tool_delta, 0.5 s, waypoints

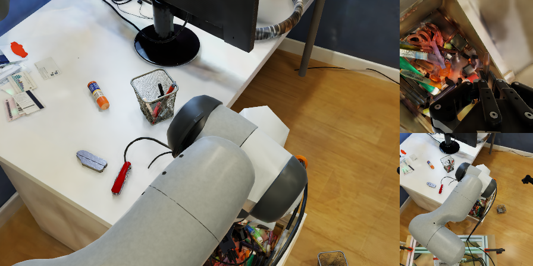R 72 1169 583, -23 95 20, -45 -28 85, 10. Camera 900, 0 78 62, 100 0 0

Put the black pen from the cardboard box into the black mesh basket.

R524558290495519521490
